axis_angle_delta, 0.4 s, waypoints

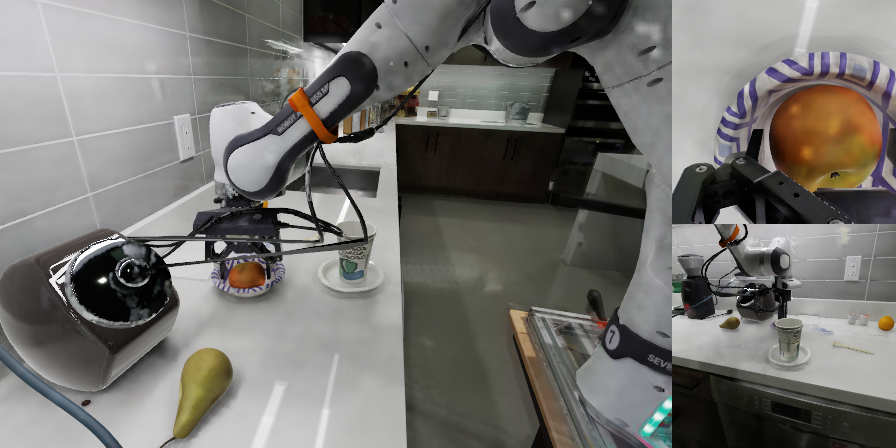R 688 -44 31, 1 0 -100, 95 33 1, 89. Camera 368 491 422, 22 -89 -40, -97 -26 4

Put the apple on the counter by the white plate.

position: -0.1 0.0 0.0; rotation: 0.09 0.40 0.91 0.8; gripper: 4.5
